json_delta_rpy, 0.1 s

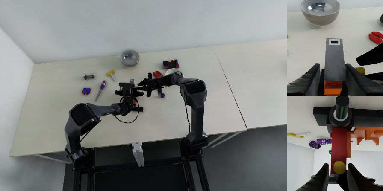R 388 -44 104, 15 86 -49, -99 16 -2, 24. L 382 12 119, 85 -13 -51, -16 -99 -1, 35. Camera -156 -33 998, 47 -3 -88, -9 -100 -1

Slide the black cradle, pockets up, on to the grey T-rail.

{"right": {"position": {"x": -0.8, "y": -5.1, "z": 6.0}, "grip": 0.23}, "left": {"position": {"x": -4.7, "y": 0.8, "z": 5.1}, "grip": 0.34}}
